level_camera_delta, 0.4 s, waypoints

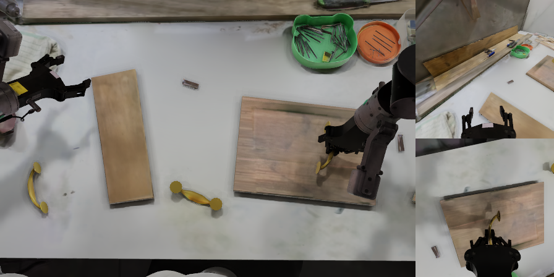R 240 808 191, -21 97 -15, -95 -16 27, 8. L -294 718 330, 53 59 60, 74 2 -67, 71. Camera 866, -3 97 26, 100 3 0

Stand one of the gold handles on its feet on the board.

R504493502500505498492
